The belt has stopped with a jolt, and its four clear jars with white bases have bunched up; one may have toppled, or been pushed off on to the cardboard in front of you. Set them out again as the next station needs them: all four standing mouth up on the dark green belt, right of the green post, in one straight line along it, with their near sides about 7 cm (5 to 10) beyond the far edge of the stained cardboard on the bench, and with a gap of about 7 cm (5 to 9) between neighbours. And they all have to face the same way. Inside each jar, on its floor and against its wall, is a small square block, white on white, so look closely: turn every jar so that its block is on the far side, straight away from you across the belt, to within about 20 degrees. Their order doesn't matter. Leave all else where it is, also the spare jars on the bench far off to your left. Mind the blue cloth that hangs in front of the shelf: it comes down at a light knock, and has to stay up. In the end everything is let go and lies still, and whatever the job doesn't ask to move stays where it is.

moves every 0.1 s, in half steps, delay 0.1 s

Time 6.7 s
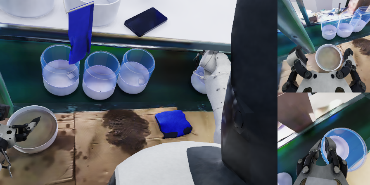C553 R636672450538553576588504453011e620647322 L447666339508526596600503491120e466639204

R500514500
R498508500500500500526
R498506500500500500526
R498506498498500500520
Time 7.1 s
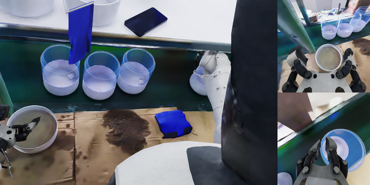C553 R637673450537554575588504453023e619646323 L447666339508526596600503491120e466639204

R498510496
R498510498
R498510498
R498506498
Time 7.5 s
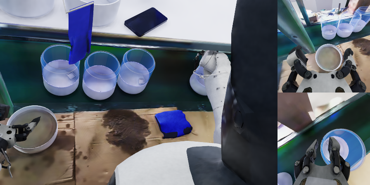C553 R636674450537554575588504453035e619647323 L447666339508526596600503491120e466639204

R498482500509500491510
R500460500520500482510
R498456500524500483506
R498462498524500487500
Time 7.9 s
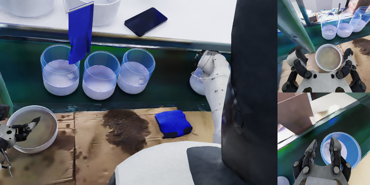C553 R637668450541544580588502453044e619648321 L447666339508526596600503491120e466639204

R473480489513496493500
R450498480502492498500
R411504472500484500500
R387504463500482500500
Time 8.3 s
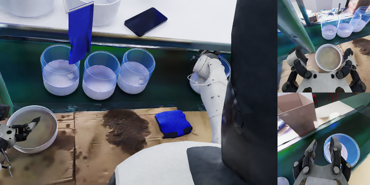C553 R630664448540536584590501457044e618652316 L447666339508526596600503491120e466639204

R374504458500480502500
R376504458500478502500
R378502458500480500500
R376504458500480500500e465520470
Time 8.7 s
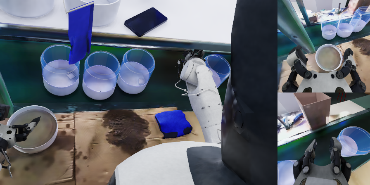C553 R606664440528536589595502469044e615657310 L447666339508526596600503491120e466639204

R374502460500480500500e463518472
R374504458498480500500
R376502458498480500500
R376502458500478502500
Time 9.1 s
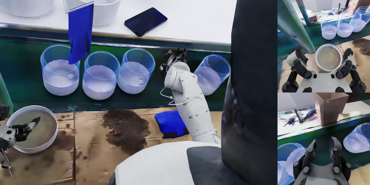C553 R582664432516536592598501483044e609660305 L447666339508526596600503491120e466639204

R401502467500482502500
R425502473500488500500
R463502486
R485502494
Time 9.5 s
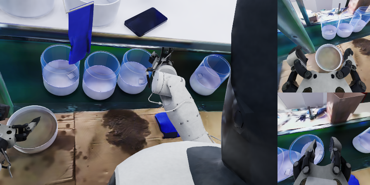C553 R564664426506536593600502493044e604661303 L447666339508526596600503491120e466639204

hold
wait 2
R502516500496500500500
R504532500490500501500
R502544500486500500500
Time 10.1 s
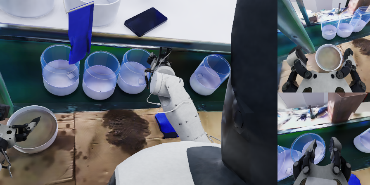C553 R563666425506538592600502493044e604661303 L447666339508526596600503491120e466639204

R502542502488500501500
R500534502492500501500
R500526500
R500512500500500500460
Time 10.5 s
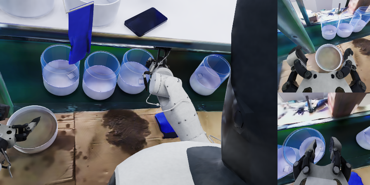C553 R563674425506544590600502493044e603661303 L447666339508526596600503491120e466639204

R500506500500500500460
R500504500500500500468
R500506498498498500486
R500506498498498500486
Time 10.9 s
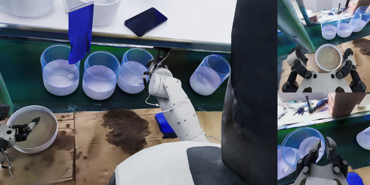C553 R563674426506544590600502493014e603661303 L447666339508526596600503491120e466639204

R500506498498500500486
R500494498
R500484498
R498474500
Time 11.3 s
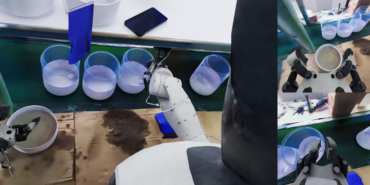C553 R563674425506545589600501493014e603661303 L447666339508526596600503491120e466639204

R500464504
R501468506
R501476506
R502486504
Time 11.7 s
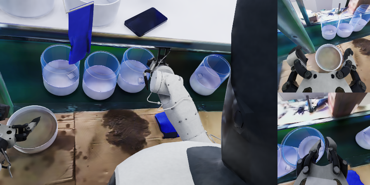C553 R563672425505546589600502493014e603661304 L447666339508526596600503491120e466639204

R502486504
R502486504
R502486504
R502488504
R502492502
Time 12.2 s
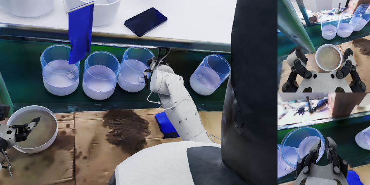C553 R563671425505545589600501493014e603661304 L447666339508526596600503491120e466639204

hold
hold
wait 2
R509500505502492500490
R521500510502484500490
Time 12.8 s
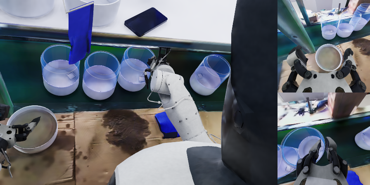C553 R563670425504544590600502495014e605661304 L447666339508526596600503491120e466639204

R542504517500476498490
R552504524498468498490
R559500527500466498490
R561498527500466498490
